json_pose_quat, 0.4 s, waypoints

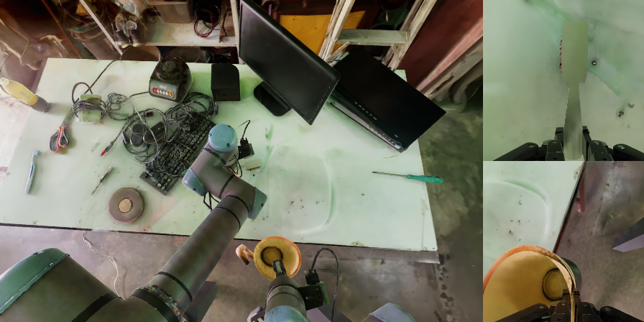R 229 -37 215, 17 -9 -98, -95 -29 -13, 5. L 569 152 54, -1 4 -100, -94 -33 0, 22. Camera 321 58 948, 31 5 -95, 6 -100 -3
{"right": {"position": [0.229, -0.037, 0.215], "rotation": [0.012, -0.797, 0.596, -0.096], "gripper": 0.005}, "left": {"position": [0.569, 0.152, 0.054], "rotation": [0.011, -0.815, 0.579, 0.015], "gripper": 0.022}}

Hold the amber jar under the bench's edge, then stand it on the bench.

{"right": {"position": [0.130, -0.026, 0.199], "rotation": [0.025, -0.852, 0.514, -0.097], "gripper": 0.000}, "left": {"gripper": 0.000}}
